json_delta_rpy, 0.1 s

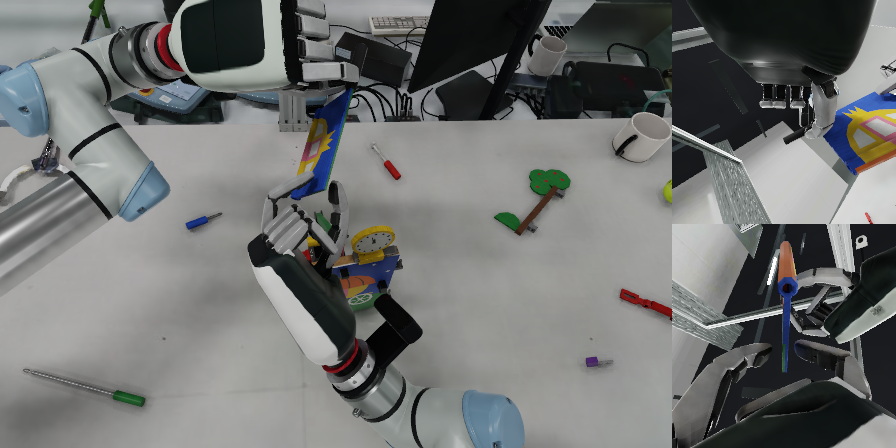R 502 -30 392, 76 -38 53, 11 88 47, 23, tips 25 108 204, 29 145 204, 11 102 144, -14 105 142, -31 108 141. L 613 -71 446, 12 -92 -37, -44 -38 81, 13, tips -28 104 208, -30 132 208, -15 98 148, 10 103 143, 26 109 141. Camera 189 -13 804, 52 -6 -85, -5 -100 4

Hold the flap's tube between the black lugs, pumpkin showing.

{"right": {"position": {"x": 1.0, "y": -0.5, "z": 0.4}, "grip": 0.22}, "left": {"grip": 0.00}}
